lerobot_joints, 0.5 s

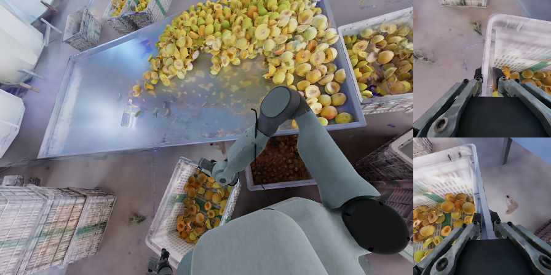R joints -155 -87 92 104 126 1 49, 384 218 314, 41 45 -80, 65 -75 -9, 16. L joints -3 54 101 -124 -102 -13 -15, 51 622 323, 42 50 -76, 81 -59 6, 18. Camera 129 -65 1234, 41 21 -89, -34 -87 -36
{"right_j1.pos": -155.4, "right_j2.pos": -87.3, "right_j3.pos": 92.2, "right_j4.pos": 104.3, "right_j5.pos": 126.5, "right_j6.pos": 0.6, "right_j7.pos": 49.1, "right_grip.pos": 16, "left_j1.pos": -3.1, "left_j2.pos": 54.4, "left_j3.pos": 101.2, "left_j4.pos": -124.4, "left_j5.pos": -101.7, "left_j6.pos": -12.9, "left_j7.pos": -15.1, "left_grip.pos": 17}

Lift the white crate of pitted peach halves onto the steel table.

{"right_j1.pos": -149.0, "right_j2.pos": -87.2, "right_j3.pos": 102.7, "right_j4.pos": 107.4, "right_j5.pos": 133.7, "right_j6.pos": -4.9, "right_j7.pos": 53.7, "right_grip.pos": 0, "left_j1.pos": 5.5, "left_j2.pos": 64.8, "left_j3.pos": 85.0, "left_j4.pos": -128.9, "left_j5.pos": -109.1, "left_j6.pos": -3.2, "left_j7.pos": -7.4, "left_grip.pos": 0}
